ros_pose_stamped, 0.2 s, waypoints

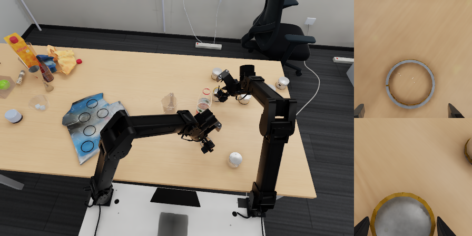R 532 -181 57, 43 52 -74, 75 -66 -2, 58. L 261 -94 45, 24 -34 -91, -82 -57 0, 72. Camera -158 1 867, 54 3 -84, 6 -100 1
right_pose: {position: {x: 0.5315, y: -0.1815, z: 0.0572}, orientation: {x: -0.850, y: -0.382, z: -0.327, w: 0.158}}
right_gripper: {position: 0.0581}
left_pose: {position: {x: 0.2605, y: -0.0939, z: 0.0453}, orientation: {x: 0.867, y: -0.450, z: 0.189, w: 0.100}}
left_gripper: {position: 0.0721}

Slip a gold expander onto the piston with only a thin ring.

right_pose: {position: {x: 0.5315, y: -0.1815, z: 0.0571}, orientation: {x: -0.850, y: -0.382, z: -0.327, w: 0.158}}
right_gripper: {position: 0.0454}
left_pose: {position: {x: 0.2641, y: -0.0750, z: 0.0524}, orientation: {x: 0.876, y: -0.431, z: 0.194, w: 0.095}}
left_gripper: {position: 0.0724}
